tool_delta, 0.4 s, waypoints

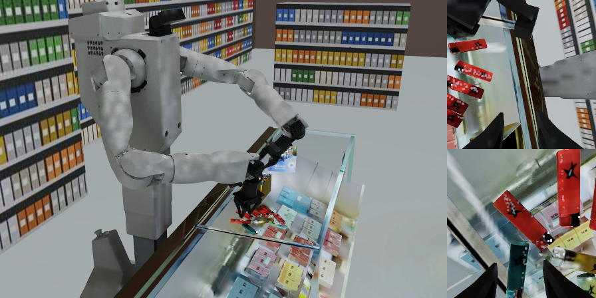R 84 833 1565, -12 98 13, 80 1 60, 42. L 143 698 1711, -74 64 -22, -66 -61 43, 30. Camera 891, 0 34 94, 100 0 0

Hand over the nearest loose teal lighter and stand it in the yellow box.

R477495542496497512499 L500500500500500500501
